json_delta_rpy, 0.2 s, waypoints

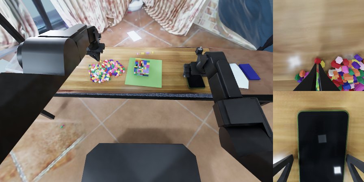R 623 -282 15, 25 1 -97, 4 -100 0, 99. L 727 252 21, -2 0 -100, -9 -100 0, 4. Base. Camera 217 25 544, 50 0 -87, 1 -100 0

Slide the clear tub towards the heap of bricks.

{"right": {"position": {"x": -0.8, "y": 0.1, "z": -1.2}, "rotation": {"roll": 0.1, "pitch": 0.1, "yaw": 0.0}}, "left": {"position": {"x": 8.8, "y": -8.2, "z": 0.2}, "rotation": {"roll": 0.4, "pitch": -1.1, "yaw": -0.9}}}
